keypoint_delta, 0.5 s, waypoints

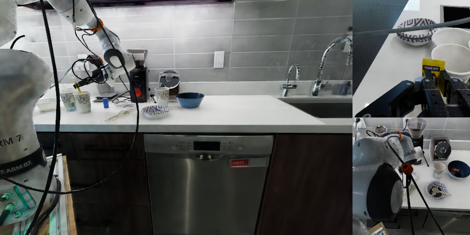R -546 149 939, -92 38 -12, -13 1 99, 15. Camera 301, -1 34 94, 100 2 0

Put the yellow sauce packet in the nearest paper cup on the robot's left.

R501523503497497515501496486
